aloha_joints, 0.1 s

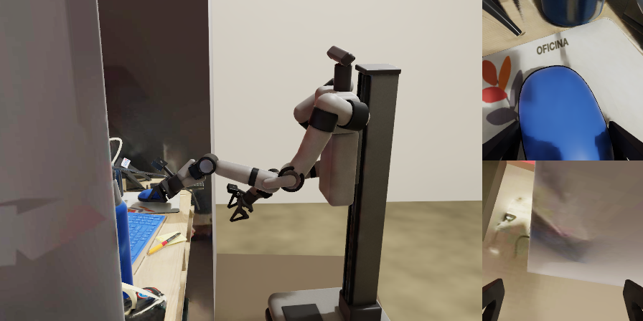R joints 43 21 8 -126 -3 34 -1, 388 -283 -179, 71 -16 -69, 0 -97 23, 89. L joints -17 -4 -16 -87 0 47 -11, 694 -3 41, 73 -38 -57, -46 -89 0, 64. Torso joints 520. Base. Camera 636 1795 821, -13 -93 -34, -99 14 0
[-0.292, -0.073, -0.286, -1.510, -0.004, 0.812, -0.187, 0.72, 0.753, 0.365, 0.132, -2.197, -0.057, 0.588, -0.016, 0.99, 0.520, 0.000, 0.000, 0.000]

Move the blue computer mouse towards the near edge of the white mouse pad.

[-0.260, -0.047, -0.304, -1.592, 0.012, 0.846, -0.173, 0.57, 0.753, 0.365, 0.132, -2.197, -0.057, 0.588, -0.016, 0.99, 0.520, 0.000, 0.000, 0.000]
